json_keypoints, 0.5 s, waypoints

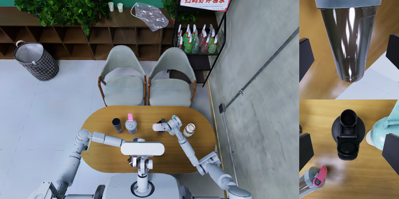R 494 -116 260, 34 3 -94, 7 -100 0, 88. L 321 51 115, -6 7 -100, -80 -60 1, 88. Camera 65 -22 1526, 46 0 -89, 1 -100 0
{"right": {"points": [452.9, -119.0, 372.6, 490.3, -62.0, 260.0, 497.4, -169.8, 259.6]}, "left": {"points": [328.0, 42.4, 234.8, 277.6, 18.6, 115.6, 364.2, 83.1, 115.0]}}

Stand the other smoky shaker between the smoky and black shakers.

{"right": {"points": [452.7, -119.0, 372.3, 490.0, -62.0, 259.7, 497.1, -169.8, 259.3]}, "left": {"points": [327.0, 44.6, 212.8, 277.2, 20.7, 93.4, 363.0, 86.4, 93.3]}}
